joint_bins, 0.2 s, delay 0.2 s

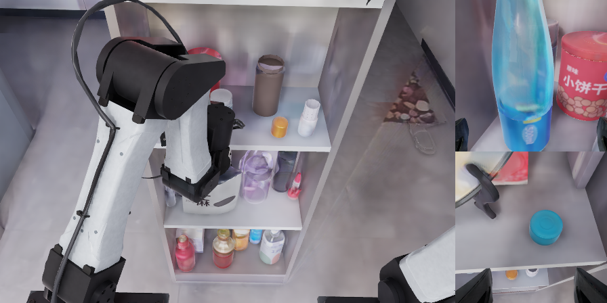R joints 18 84 94 -51 17 13, 396 -144 36, 77 -6 -63, -6 -100 3, 60. L joints -31 131 38 78 -53 -11, 422 124 -260, 91 39 -14, 39 -92 0, 94. Camera -156 36 283, 65 -1 -76, 1 -100 2

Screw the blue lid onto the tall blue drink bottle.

128 128 128 129 128 127 153 128 128 128 128 128 128 246
